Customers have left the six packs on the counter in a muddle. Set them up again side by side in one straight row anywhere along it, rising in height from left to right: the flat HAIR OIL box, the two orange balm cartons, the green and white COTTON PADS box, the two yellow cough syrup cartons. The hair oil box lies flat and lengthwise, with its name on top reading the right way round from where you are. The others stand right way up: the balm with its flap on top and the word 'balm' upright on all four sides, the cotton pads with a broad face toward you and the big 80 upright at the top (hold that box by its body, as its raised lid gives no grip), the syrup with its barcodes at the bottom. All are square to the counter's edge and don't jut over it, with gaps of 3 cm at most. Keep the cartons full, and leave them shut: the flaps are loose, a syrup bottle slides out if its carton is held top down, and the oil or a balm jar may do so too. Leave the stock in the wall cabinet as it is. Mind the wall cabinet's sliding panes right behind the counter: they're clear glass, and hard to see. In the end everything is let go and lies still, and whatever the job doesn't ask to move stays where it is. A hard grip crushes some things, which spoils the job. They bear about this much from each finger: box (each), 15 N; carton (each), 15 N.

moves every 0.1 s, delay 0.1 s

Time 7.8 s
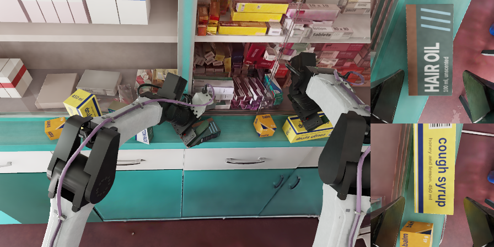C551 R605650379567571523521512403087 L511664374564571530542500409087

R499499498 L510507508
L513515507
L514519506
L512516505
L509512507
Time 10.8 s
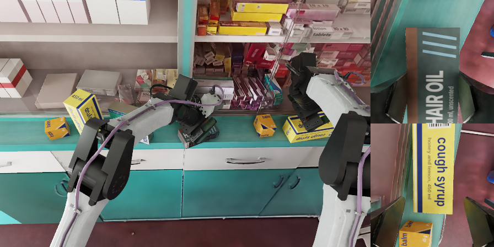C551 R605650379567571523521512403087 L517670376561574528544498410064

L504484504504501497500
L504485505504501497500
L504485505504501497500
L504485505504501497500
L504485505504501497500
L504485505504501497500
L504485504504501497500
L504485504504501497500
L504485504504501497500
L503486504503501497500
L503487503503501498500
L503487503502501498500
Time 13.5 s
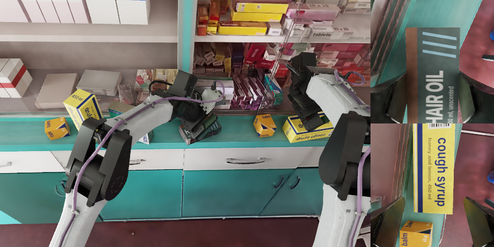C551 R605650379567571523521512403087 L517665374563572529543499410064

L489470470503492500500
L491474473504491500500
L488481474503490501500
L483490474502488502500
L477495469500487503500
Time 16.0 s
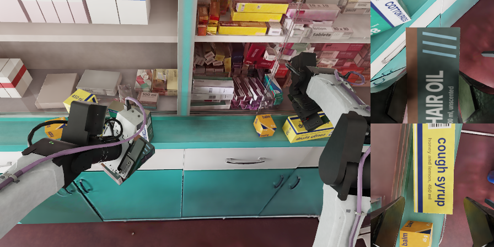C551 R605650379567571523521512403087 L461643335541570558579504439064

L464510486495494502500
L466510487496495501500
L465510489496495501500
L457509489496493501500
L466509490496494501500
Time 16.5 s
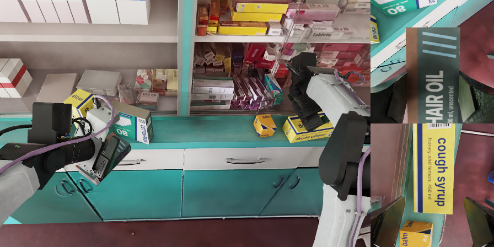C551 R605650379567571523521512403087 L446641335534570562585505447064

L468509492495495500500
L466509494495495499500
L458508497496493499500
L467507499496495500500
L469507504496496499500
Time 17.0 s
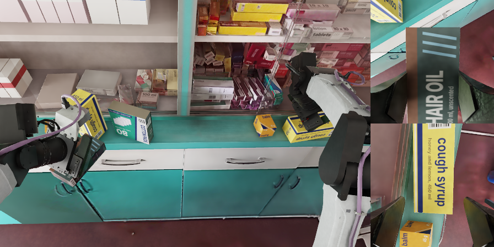C551 R605650379567571523521512403087 L430641334527571565590505457064

L467508507496496498500
L459509509496493498500
L467509506496494498500
L470508507496495498500
L468507510497495498500
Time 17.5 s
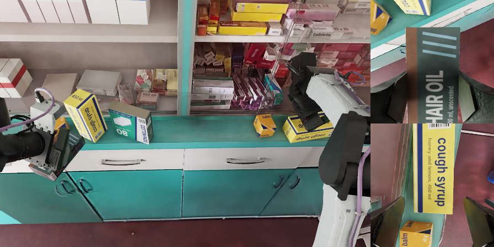C551 R605650379567571523521512403087 L415641338521571567594505465064

L460507513497494497500
L467508509497495497500
L468508509497495497500
L469509510498495497500
L462509514498494497500
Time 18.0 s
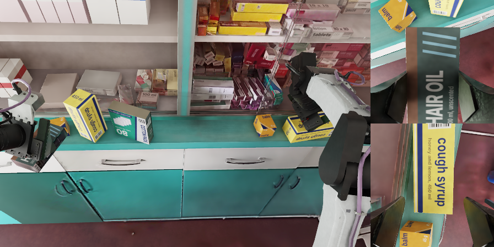C551 R605650379567571523521512403087 L403640344516570569596505473064

L468510511498495497500
L468510512498495497500
L467510514498494497500
L461511517499493497500
L468513512498494497500
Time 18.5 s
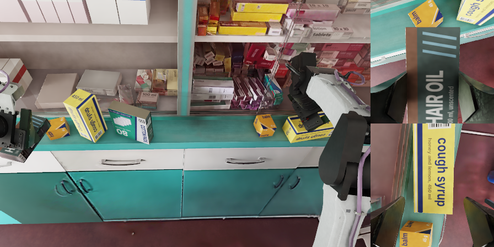C551 R605650379567571523521512403087 L387639351510569571598506481064

L467516512498493496500
L465516515499493496500
L459517519499491496500
L467517514499492496500
L468521516498492496500
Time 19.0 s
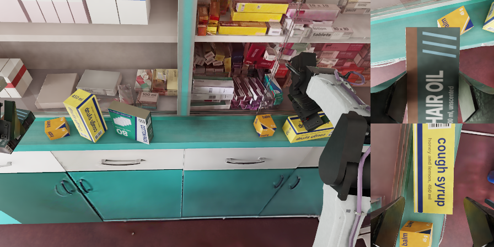C551 R605650379567571523521512403087 L374641357505569573599505488064

L467524519499491497500
L463527522499491497500
L465537521498490497500
L467543521497489498500
L473539518497490498500
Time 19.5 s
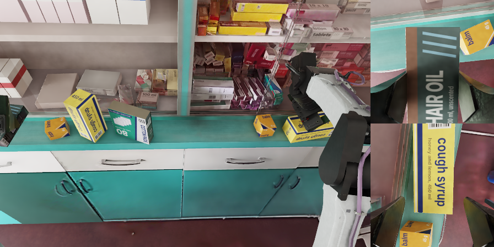C551 R605650379567571523521512403087 L365648366502568573600503495064

L480539517497491499500
L485537516497493499500
L488535515498494500500
L491535513498494500500
L494533511498495500500
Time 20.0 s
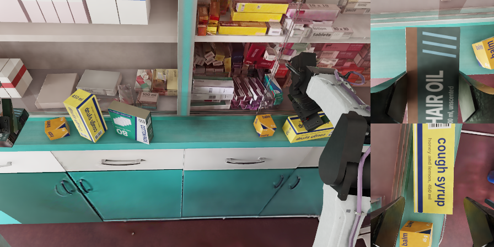C551 R605650379567571523521512403087 L361656370499569572600502500064

L495531509498495500500
L495532507497496499500
L495531504496496499500
L496532502496496498500
L496530502497496499500
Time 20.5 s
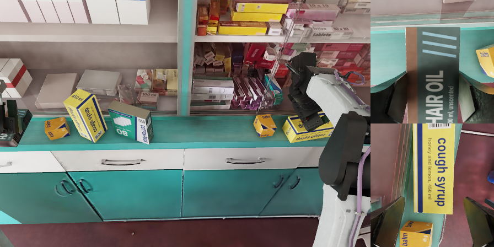C551 R605650379567571523521512403087 L361660372498569572600502501064

L496529502498496499500
L497531501497497499500
L498532499496497498500
L500534497495497498500
L500532497495497498500
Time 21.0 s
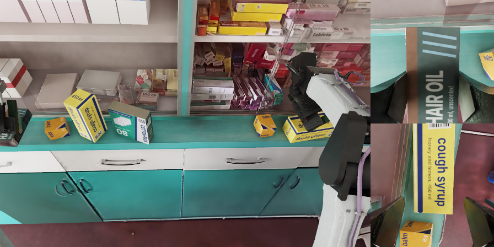C551 R605650379567571523521512403087 L360660373497568573600503501064

L500530497496497498500
L500530497495497498500
L501531496495497498500
L501528496495497497500
L502519496497498498500
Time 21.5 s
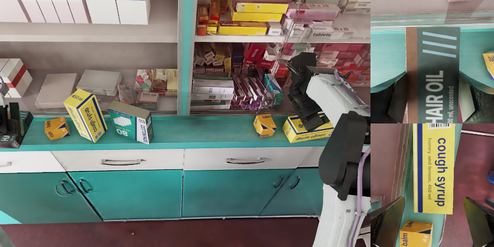C551 R605650379567571523521512403087 L360666373497570571600502502064

L499506499
L498497501
L498494502
L499495501
L499496501
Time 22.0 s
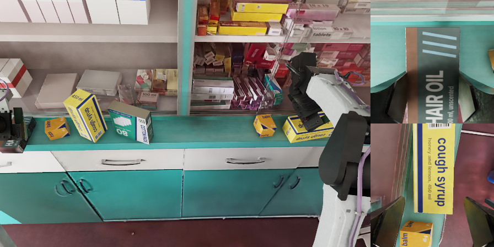C551 R605650379567571523521512403087 L360669372496571570600502504064

L500496501
L500496501
L500496501
L499496500
L500496500
L500496501
L499498501500500500500
L499501501499500500500
L499503502
L499505501
L499505501
L499505501
L499505502499500500523
L499505501499500500523
L499505501499500500516
L500508499
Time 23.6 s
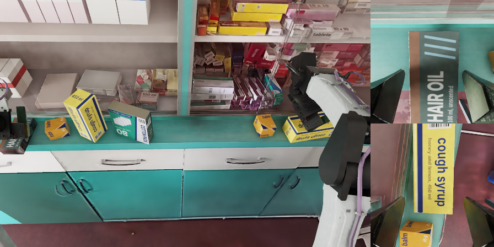C551 R605650379567571523521512403087 L360668373496570571600502504086

L501509499
L502508498
R506505502 L501495498500500501500
R511509504 L501482499502500502500
R515513506 L502466498504500504500
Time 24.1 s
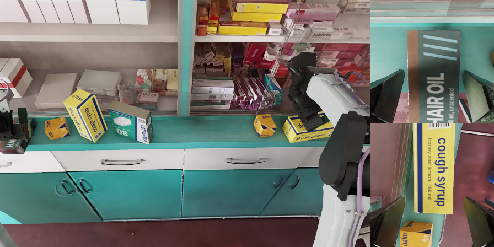C551 R606650379567571523520512403087 L360670373496571570600502504086

R519517508 L503452497506500505500
R515517509 L503452496506500505500
R508518510 L505444492509502505500
R501518509 L507444488511503503500
R499518508 L508452487510504502500
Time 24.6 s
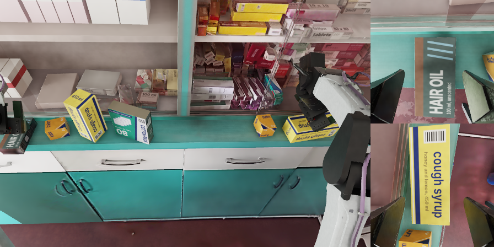C551 R611650379568570522519512403087 L361657372494566575600506503086

R499517508 L514451489514507501500
R499517508 L517452488517509500500
R499516506 L529457487520512498500
R498511504 L537458491524514498500
R504510504 L545464496525516498500
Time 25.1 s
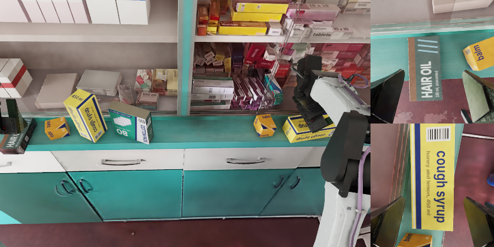C551 R611654381567570523521512403087 L370649367504554584600502494086

R509512504 L548468499526517498500
R511514503 L538470503523514499500
R513517502 L539473503523513499500
R513518502 L544474504523514499500
R510515502 L543475502521514499500
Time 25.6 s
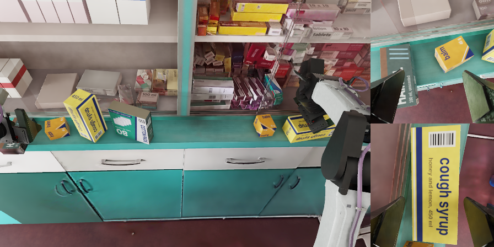C551 R615657383567570524521513403087 L382650366516537591599498483086

R510515502 L543479503520514499500
R511515502 L542483502520513499500
R511516502 L543490500519513498500
R510516502 L545498499517514497500
R509514502 L544505499516513497500
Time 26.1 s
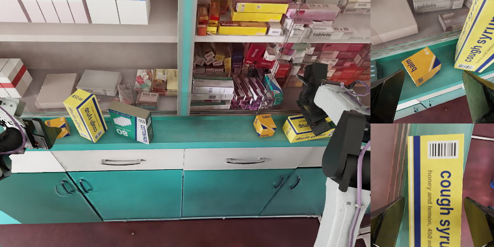C551 R620663384567571523521512403087 L399651367532517593595499468086

R507509502 L539508496513512497500
R505506502 L538506495513511497500
R504503502 L533499495513510499500
R503503501 L531498494512509499500
R502503501 L525496493510507499500
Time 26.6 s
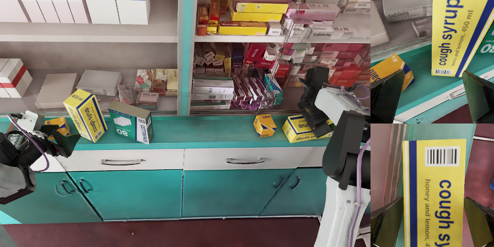C551 R621665384567571523521512403087 L410656367542506591591499458086

R502502501500501500495 L517494493507505500500
R502502500500501500495 L510494493504504500500
R502501500500501500490 L507495493502503500500
R502499500500501500490 L506498493
R502498501500501500490 L506500493
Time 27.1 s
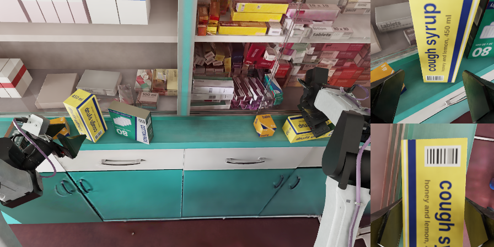C551 R621666384567571523521512403074 L413655367544501590590502456086

R502498501500501500490 L506500493
R501498501501501500490 L505500494
R501498501501501500490 L503499496
R501498501501501500495 L501497498
R501498501501501499495 L500497499
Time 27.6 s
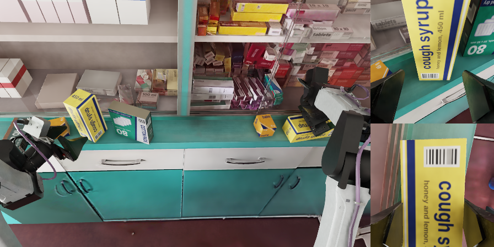C551 R621666384567571522521511403071 L415656365546501589589500454086

R501498501501501499495 L499496500
R501498501501501500505 L499496500
R501498501 L499496500
R501498501 L500496500
L500496500
L499496501
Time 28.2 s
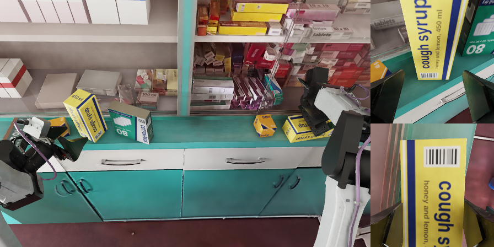C551 R621666384567571522521511403071 L415656365546501589589500454086

L499497501
hold
R500496500
R501493500
R501489500
R500486500
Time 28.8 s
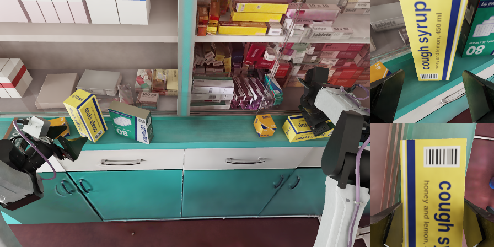C551 R621666384566571522520511403071 L415655365546501589589501454086

R500483500
R500480500
R500477500
R501475501
R501476502502499498500
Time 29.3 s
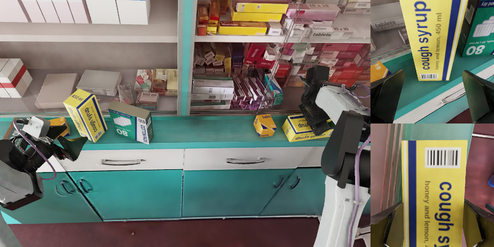C551 R621665384566573520519510402069 L415655365546501589589501454086

R501478502502499498500
R501479503503498498505
R501479503503498497500
R501479504503498497500
R501479504503498498500
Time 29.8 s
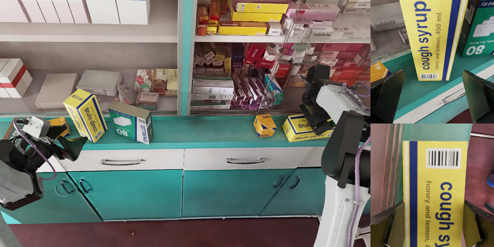C551 R621664383566573520519509402069 L415655365546501589589501454086

R501480504503499498500
R501480504503499498500
R501480504503499498500
R501481504503499498500
R501481504504500498500
R501482505504500498500
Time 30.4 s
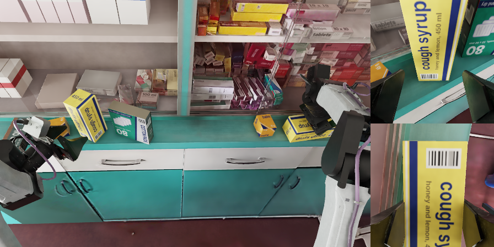C551 R621664383565573520520508402068 L415655365546501589589501454086

R501483505505500498500
R501484504504500498500
R501488503503500498500
R501496502
R502505501
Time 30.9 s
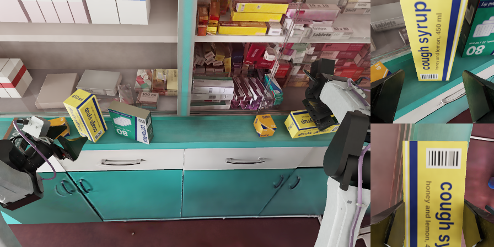C551 R622657384567571523521512403068 L415655365546501589589501454086

R502509499
R501509499
R501509499
R500510498
R500510498
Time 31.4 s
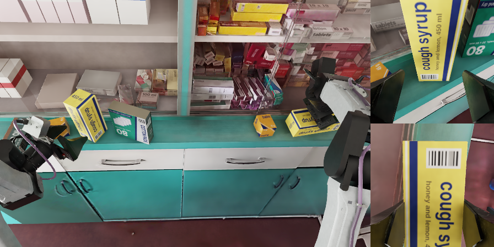C551 R622657385567570524521513403068 L415655365546501589589501454086

R500510498
R500510497
R499510497
R504500495500502506500
R509490493502504511500
R509479490505506518500
R510468487507507523500
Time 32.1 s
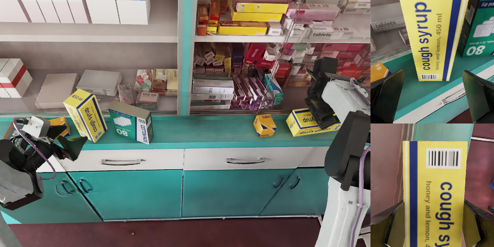C551 R625654384564574523516517403068 L415655365546501589589501454086

R503466486508508527500
R492467485508507530500
R480473486508506532500
R473479487507506534500
R469484489506506535500
